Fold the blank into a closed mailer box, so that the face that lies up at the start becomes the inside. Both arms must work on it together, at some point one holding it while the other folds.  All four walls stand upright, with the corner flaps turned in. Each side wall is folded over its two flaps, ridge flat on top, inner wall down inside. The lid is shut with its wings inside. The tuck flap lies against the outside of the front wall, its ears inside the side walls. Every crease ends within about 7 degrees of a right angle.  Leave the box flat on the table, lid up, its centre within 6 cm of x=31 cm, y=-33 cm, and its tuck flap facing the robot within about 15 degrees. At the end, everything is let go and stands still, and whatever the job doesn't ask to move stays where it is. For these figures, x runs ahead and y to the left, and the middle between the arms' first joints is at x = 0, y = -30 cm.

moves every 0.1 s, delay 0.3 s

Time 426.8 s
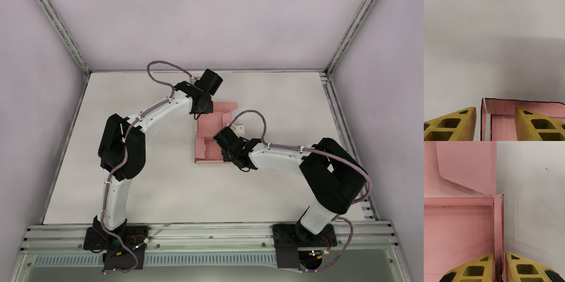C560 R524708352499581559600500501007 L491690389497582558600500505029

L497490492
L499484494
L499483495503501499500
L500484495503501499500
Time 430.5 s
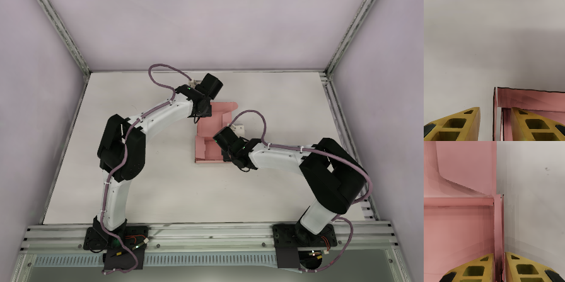C560 R524708352499581558600500501007 L489692387492582557600505506023

L503497500501498498494
L502497501501499499494
L501497501501499499494
L501497501501500500495
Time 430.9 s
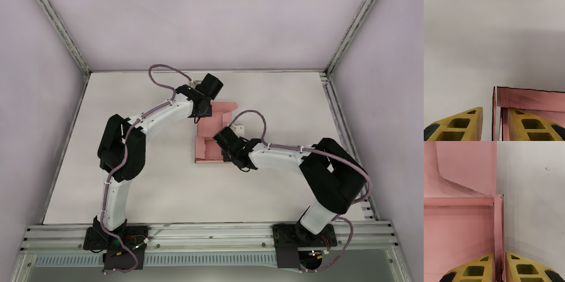C560 R524708352499581558600500501007 L489692387492582557600505507018

L501497501500500500495
L501497501500500500495
L501498501500500500495
hold
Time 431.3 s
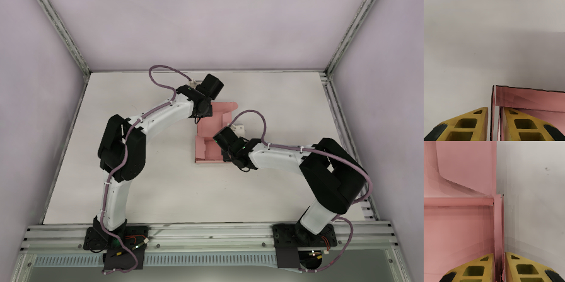C560 R524708352499581558600500501007 L489692387492581558600504508007

hold
hold
hold
hold
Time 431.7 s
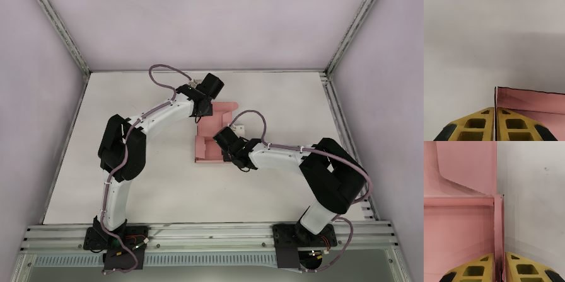C560 R525708352500581559600500500007 L489692387492581558600504508000

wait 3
L500498498
L500496497
L500492495
L501488493
L501484491
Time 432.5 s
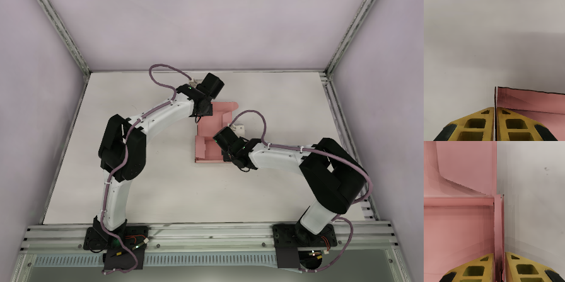C560 R525708352500581559600500500007 L489691387492581558600504508000

L501480488
L501478485
L501475483
L501473481
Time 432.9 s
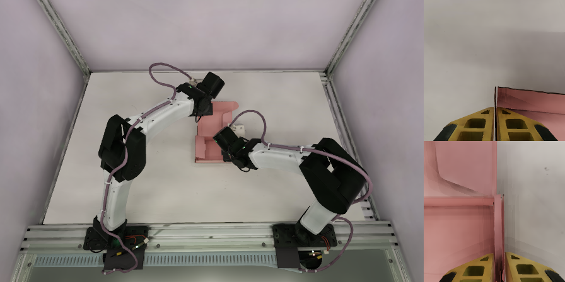C560 R525708352500581559600500500007 L489690386491581557600505509000

L502471479
L502473479500502498500
L502476480500502498500
L501481484500502498500
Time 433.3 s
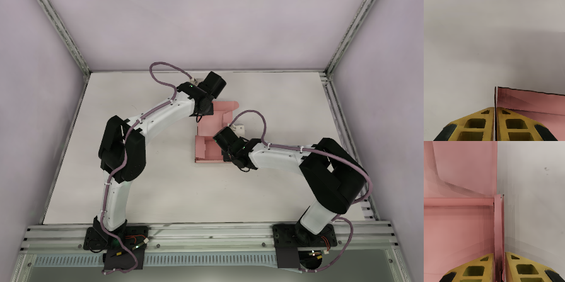C560 R525708352500581559600500500007 L490687385490581558599505510000

L501484487
L500487488
L500487489
L500487489
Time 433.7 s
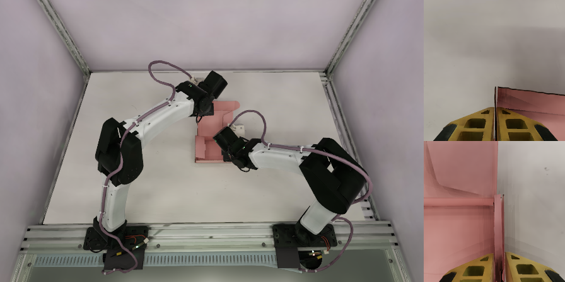C560 R525708352500581559600500500007 L490684382490581558599505510000

L501487489
L500489490
L500494495
hold
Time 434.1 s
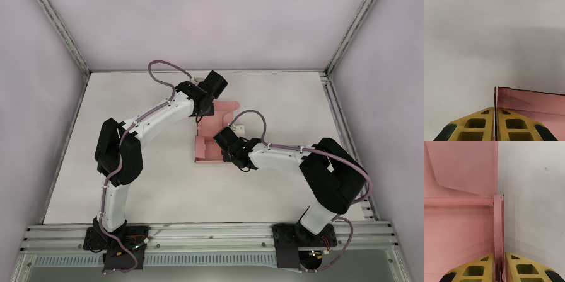C560 R525708352500581559600500500007 L490683381490581558599505509000

L499500503
L499501503
L499501503
L500501504
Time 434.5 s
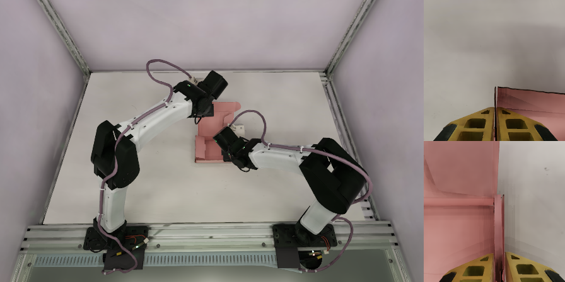C560 R525708352500581559600500500007 L490681379492581557600505508000

L500501503
L501501503
L501501503
L501500502
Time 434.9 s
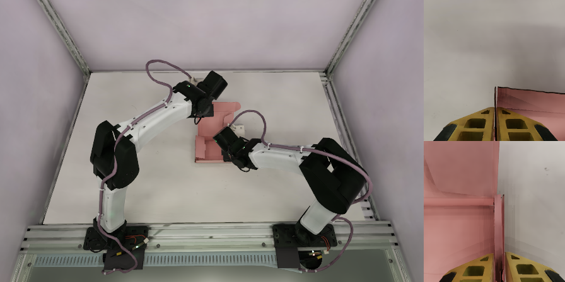C560 R525708353500581559600500500007 L490681379492581558600505508000

L502501502
L502500502
L502500502
L502500502
L502500502
L502500502
L502500502
L502500501
L502500501
L502500501
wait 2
L501500502500500499522
L501500501500500500522
L499501500500500501515
L495502497499500503500
L494503497498499504500
L494503497498499503500
